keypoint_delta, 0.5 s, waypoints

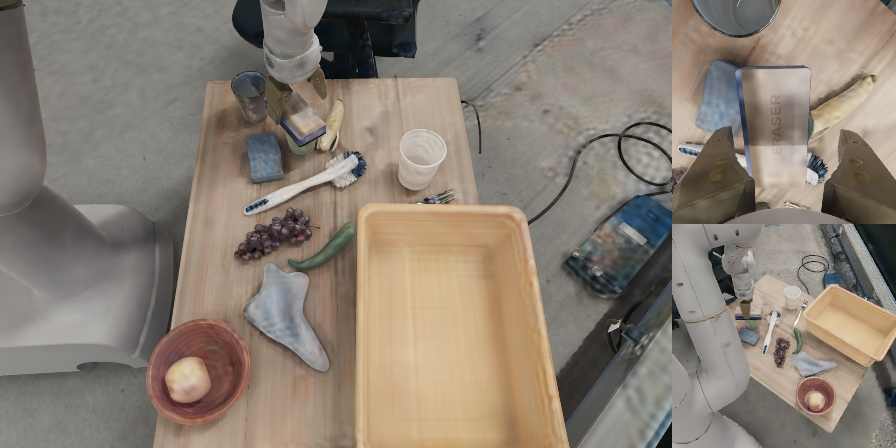R -72 667 599, 1 100 0, 81 -1 58, 113. Camera 784, 1 89 46, 100 -1 0

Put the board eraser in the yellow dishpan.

R501515498544499532453501467
